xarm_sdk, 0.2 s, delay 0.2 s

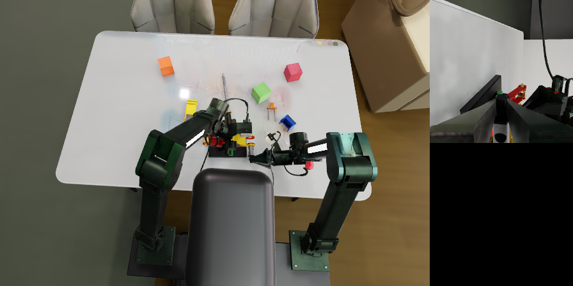R 294 -81 75, 0 95 -30, 2 30 95, 13. L 374 -23 85, 1 -60 -80, 100 1 0, 45. Camera 46 49 949, 34 2 -94, 3 -100 -1
right.set_servo_cartesian([294.5, -80.6, 74.7, 107.5, -1.2, 179.7])
right.set_gripper_position(112)
left.set_servo_cartesian([373.6, -22.6, 85.5, -179.8, 37.1, 91.0])
left.set_gripper_position(389)

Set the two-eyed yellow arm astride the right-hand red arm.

right.set_servo_cartesian([294.7, -81.0, 75.0, 108.2, -0.3, 180.1])
right.set_gripper_position(0)
left.set_servo_cartesian([374.5, -22.5, 86.3, -179.8, 37.1, 91.5])
left.set_gripper_position(0)
